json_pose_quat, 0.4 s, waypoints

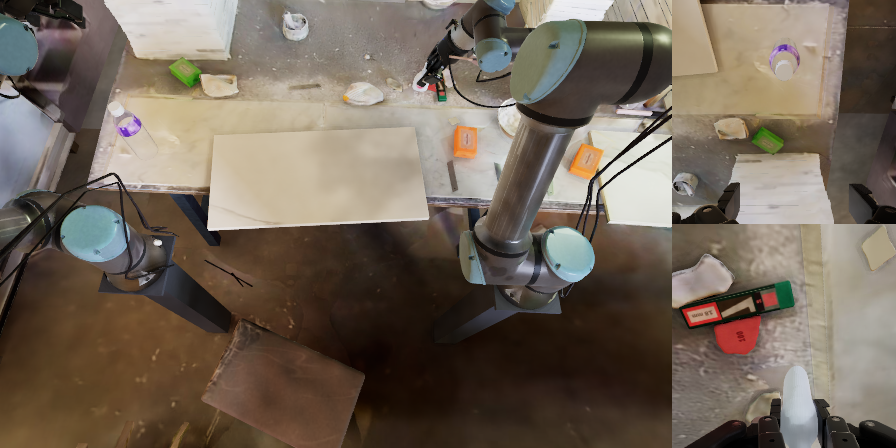R 594 -250 80, 6 41 -91, -99 15 1, 30. L 372 561 424, 48 0 -88, 0 100 0, 88. Camera -311 -25 1015, 41 1 -91, 4 -100 1
{"right": {"position": [0.594, -0.250, 0.080], "rotation": [0.160, -0.637, 0.741, 0.141], "gripper": 0.030}, "left": {"position": [0.372, 0.561, 0.424], "rotation": [0.249, -0.002, 0.968, -0.001], "gripper": 0.088}}

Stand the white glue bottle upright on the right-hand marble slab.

{"right": {"position": [0.627, -0.380, 0.076], "rotation": [0.157, -0.473, 0.861, 0.099], "gripper": 0.000}}
